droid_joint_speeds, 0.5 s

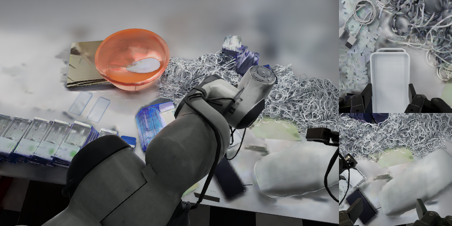R joints 15 -47 -20 -154 -21 126 18, 399 -361 345, 33 -6 -94, -17 -99 0, 88. L joints -53 43 14 -85 -13 125 -70, 526 -165 82, -2 1 -100, 58 -82 -2, 63. Camera 152 30 898, 46 6 -89, 12 -99 0

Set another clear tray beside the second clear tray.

[0.00, 0.00, 0.00, 0.00, 0.00, 0.00, 0.00, 0.01, 0.01, 0.00, -0.01, 0.00, 0.01, 0.00, 0.00, 0.29]
